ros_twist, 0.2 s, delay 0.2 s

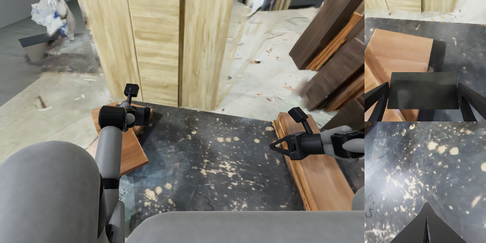R 411 -231 134, 42 61 -67, 51 -77 -38, 0. L 583 235 115, 74 -12 -66, -17 -99 0, 79. Base. Camera 64 62 608, 70 0 -72, 0 -100 -1

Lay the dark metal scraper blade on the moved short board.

right_twist: {linear: {x: -0.002, y: 0.000, z: -0.003}, angular: {x: 0.00, y: 0.01, z: 0.00}}
right_gripper: {position: 0.000}
left_twist: {linear: {x: -0.076, y: 0.132, z: 0.005}, angular: {x: 0.00, y: 0.01, z: -0.06}}
left_gripper: {position: 0.038}
cmd_vel: {linear: {x: 0.000, y: 0.000}, angular: {z: 0.00}}
